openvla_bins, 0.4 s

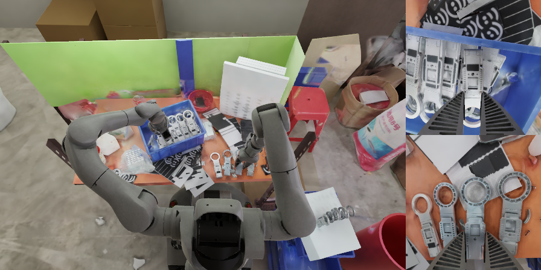R 205 170 1329, -19 53 83, 97 22 8, 35. L -224 -20 1333, -6 23 97, -84 51 -17, 31. Camera 1246, 0 -54 -84

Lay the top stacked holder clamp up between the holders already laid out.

128 130 131 128 128 127 107 128 129 131 127 129 128 98
